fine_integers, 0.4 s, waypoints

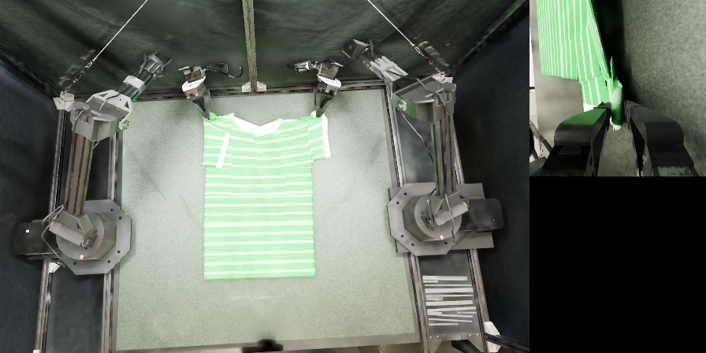R 332 -190 31, -72 33 -62, 65 -2 -76, 12. L 340 142 38, -71 -33 -62, 65 0 -76, 11. Camera -66 -8 996, 21 -1 -98, -5 -100 0
33193,-19035,3148,-17475,-14628,4800,1173,33972,14224,3827,-16511,-19265,11278,1091

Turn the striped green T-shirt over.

33559,-19122,3903,-17363,-14705,4620,0,34348,14194,4592,-16556,-19285,11438,0
